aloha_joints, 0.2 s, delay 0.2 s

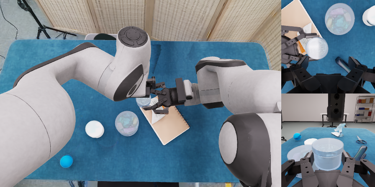R joints -5 35 0 -122 78 96 157, 487 -49 110, -8 98 -17, 100 8 0, 55. L joints -4 11 -24 -122 6 132 102, 499 -10 188, 0 0 -100, -1 100 0, 85. Camera 212 -27 884, 37 0 -93, 1 -100 1
[-0.078, 0.191, -0.412, -2.138, 0.106, 2.310, 1.789, 1.00, -0.084, 0.614, 0.005, -2.132, 1.355, 1.668, 2.748, 0.64]

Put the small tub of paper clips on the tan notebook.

[-0.023, 0.093, -0.400, -2.348, 0.052, 2.434, 1.885, 1.00, -0.123, 0.653, -0.054, -2.063, 1.138, 1.552, 2.732, 0.17]
